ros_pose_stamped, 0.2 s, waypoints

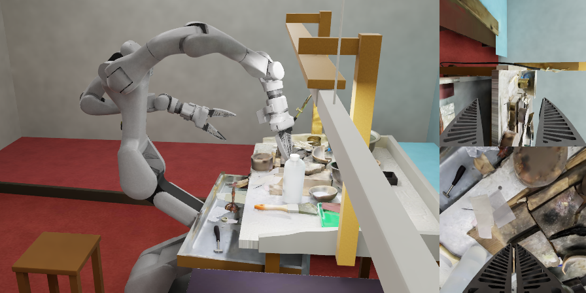R 626 -130 300, 25 -19 -95, 59 81 -1, 4. L 369 255 294, 94 -2 -34, 34 0 94, 119. Camera 515 -1769 938, -9 94 -34, 100 9 0
right_pose: {position: {x: 0.6264, y: -0.1303, z: 0.2996}, orientation: {x: 0.305, y: 0.939, z: -0.051, w: 0.149}}
right_gripper: {position: 0.0043}
left_pose: {position: {x: 0.3693, y: 0.2549, z: 0.2936}, orientation: {x: 0.582, y: 0.577, z: 0.399, w: 0.411}}
left_gripper: {position: 0.1188}

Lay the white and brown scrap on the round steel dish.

right_pose: {position: {x: 0.6257, y: -0.1286, z: 0.3021}, orientation: {x: 0.305, y: 0.940, z: -0.048, w: 0.147}}
right_gripper: {position: 0.0016}
